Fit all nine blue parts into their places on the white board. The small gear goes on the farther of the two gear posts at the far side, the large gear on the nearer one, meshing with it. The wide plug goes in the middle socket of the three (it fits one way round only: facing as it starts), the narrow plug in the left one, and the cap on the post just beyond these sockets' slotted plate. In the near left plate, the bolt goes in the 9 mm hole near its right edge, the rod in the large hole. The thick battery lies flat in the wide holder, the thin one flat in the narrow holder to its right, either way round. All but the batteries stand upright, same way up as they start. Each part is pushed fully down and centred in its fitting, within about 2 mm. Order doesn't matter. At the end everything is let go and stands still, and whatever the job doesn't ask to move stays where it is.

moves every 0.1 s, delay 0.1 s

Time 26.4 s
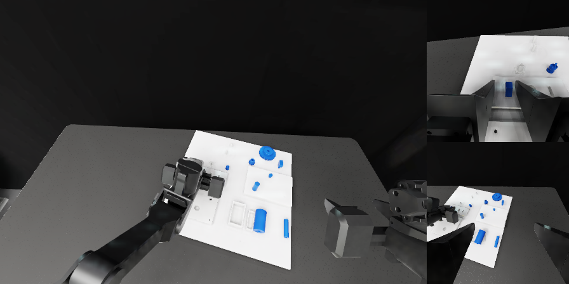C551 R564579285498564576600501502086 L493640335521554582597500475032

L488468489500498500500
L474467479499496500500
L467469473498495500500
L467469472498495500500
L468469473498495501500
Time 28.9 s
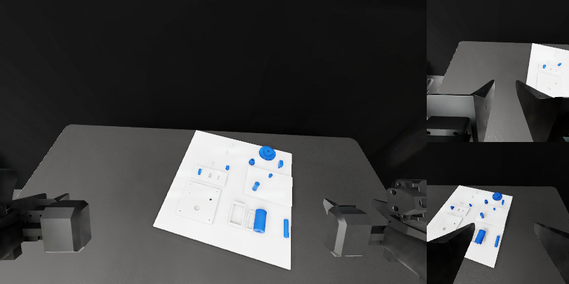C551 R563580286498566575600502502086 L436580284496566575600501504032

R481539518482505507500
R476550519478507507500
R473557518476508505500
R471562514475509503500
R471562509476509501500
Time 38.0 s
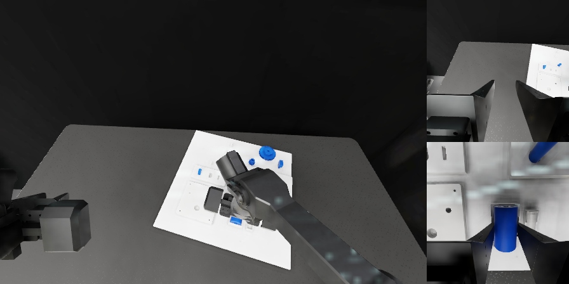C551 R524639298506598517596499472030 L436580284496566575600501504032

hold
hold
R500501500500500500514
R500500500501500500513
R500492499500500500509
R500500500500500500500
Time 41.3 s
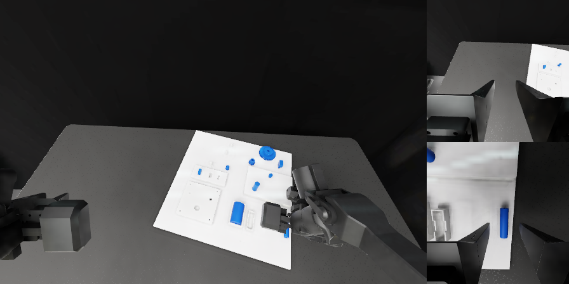C551 R559639289505599516597499477043 L436580284496566575600501504032

R499510500
R500503500
hold
hold
hold
R500500500500500500460
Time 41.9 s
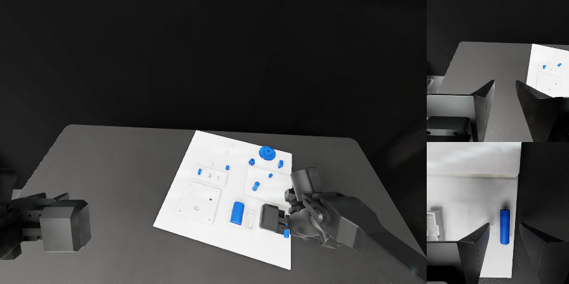C551 R559643289505599516597499476043 L436580284496566575600501504032

R500500500500500500460
R499499500500500500473
R500499500500500500489
R500499501501500500489
R500500500500500500489
R500497499
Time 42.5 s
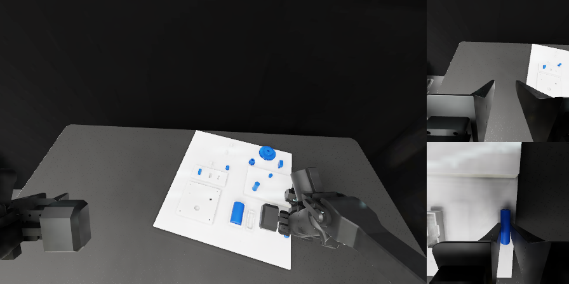C551 R559642289505599516597499476011 L436580284496566575600501504032

R500492500
R497490501
R494488501
R494492501
R498497500
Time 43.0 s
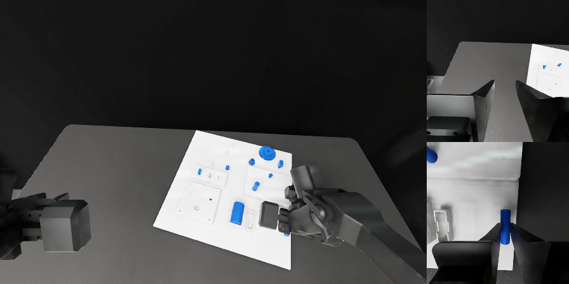C551 R557639290505599516597499476011 L436580284496566575600501504032

hold
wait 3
R485499504
R454497513500502500490
R426496515500502501490
R434497509
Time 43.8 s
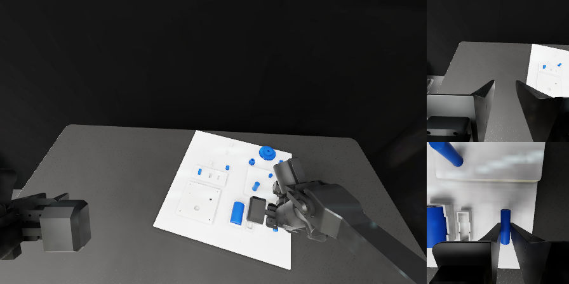C551 R546637293505599516597499475011 L436580284496566575600501504032

R468499503
R495500501
hold
hold
hold
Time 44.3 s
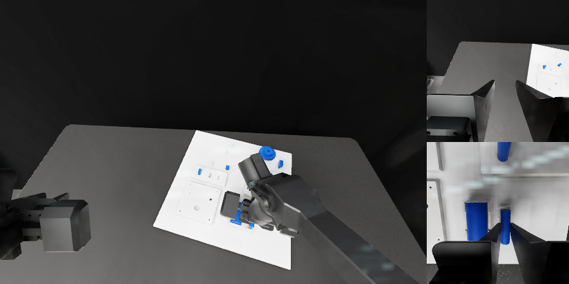C551 R534637294505599516596499474011 L436580284496566575600501504032

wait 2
R500502500
R500503500
R499504500
R500503500
R500503500
R499503499
R499503500
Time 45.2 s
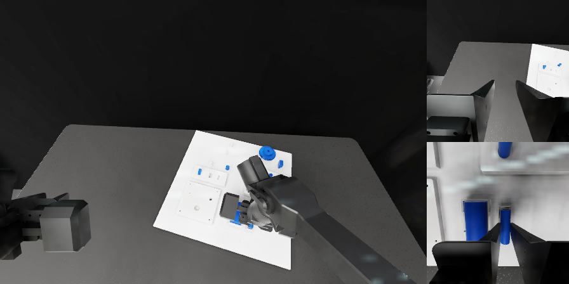C551 R533639294505599516597499474011 L436580284496566575600501504032

R500503500
R500504500
R500504500
R500505500
R500504500
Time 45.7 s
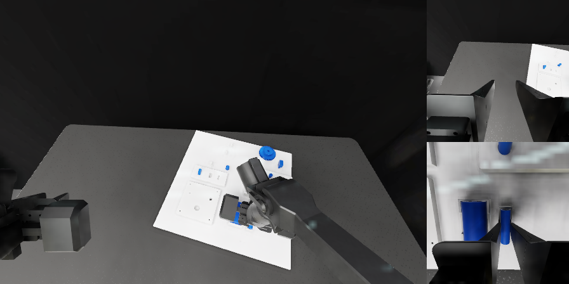C551 R533641294505599516597499474011 L436580284496566575600501504032

R500503500
R500502500
R500500500
hold
hold
hold
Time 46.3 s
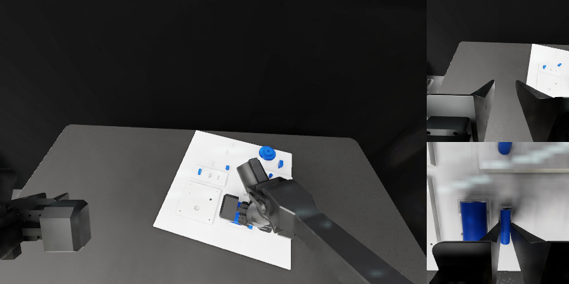C551 R533641294505599516596499474011 L436580284496566575600501504032

hold
R500501500500500500514
R500500501500500500513
R500497500500500500513
R499494500
R506477510
R512462520
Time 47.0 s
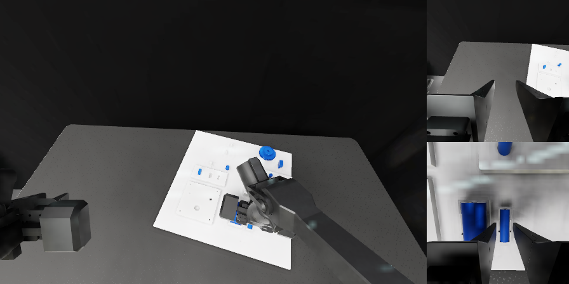C551 R534640295505599516597499474024 L436580284496566575600501504032

R516454525
R516455524
R509473515
R503491504
hold
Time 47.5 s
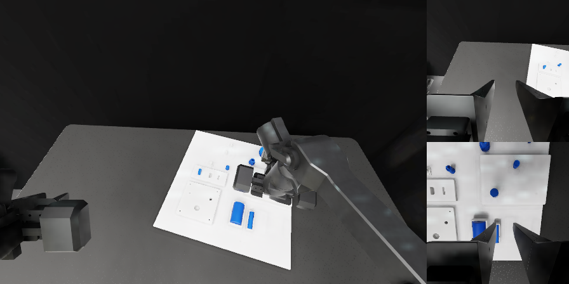C551 R540622305505599516597499474024 L436580284496566575600501504032

hold
R501501503501499500500
R505506513503495500500
R511511526505491500500
R517516536506487500500
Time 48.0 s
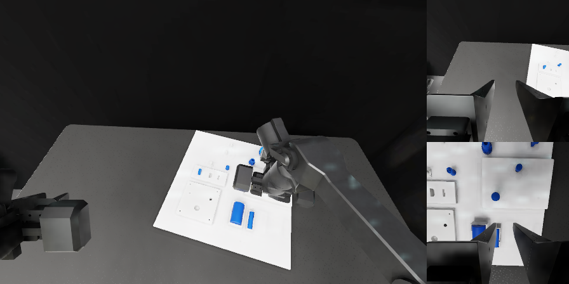C551 R541624308504598518598500478024 L436580284496566575600501504032

R521517540508485499500
R524516541509484499500
R524515537509485498500
R520512530507488498500
R513508518504493498500
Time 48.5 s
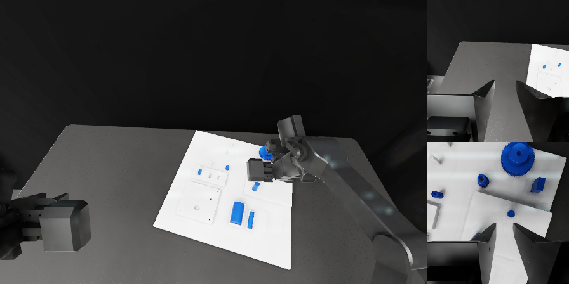C551 R552633327499595531600500503024 L436580284496566575600501504032

R505503507502497499500
hold
hold
hold
hold
